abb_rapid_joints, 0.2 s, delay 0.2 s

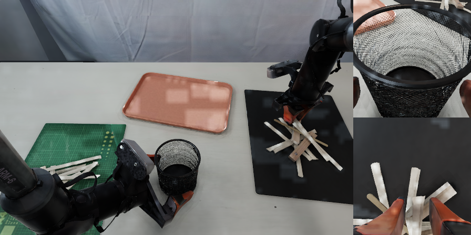R joints -1 125 -91 1 63 -26, 422 -307 41, -1 0 -100, 40 -91 0, 21. L joints -40 116 -21 5 -64 -3, 245 7 41, 55 -71 -44, -79 -62 0, 100. Camera -12 -14 483, 70 1 -72, 0 -100 -1
T_ROB_R: MoveAbsJ [-1.3,125.3,-91.1,1.0,62.7,-26.2], vmax, fine, tool0;
T_ROB_R: g_MoveTo 21.2;
T_ROB_L: MoveAbsJ [-40.2,116.3,-21.1,5.2,-64.1,-3.2], vmax, fine, tool0;
T_ROB_L: g_MoveTo 99.8;

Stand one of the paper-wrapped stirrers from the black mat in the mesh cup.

T_ROB_R: MoveAbsJ [-1.3,125.7,-89.9,1.0,61.0,-25.8], vmax, fine, tool0;
T_ROB_R: g_MoveTo 0.0;
T_ROB_L: MoveAbsJ [-40.6,119.8,-24.8,5.0,-64.8,-2.7], vmax, fine, tool0;
T_ROB_L: g_MoveTo 78.5;
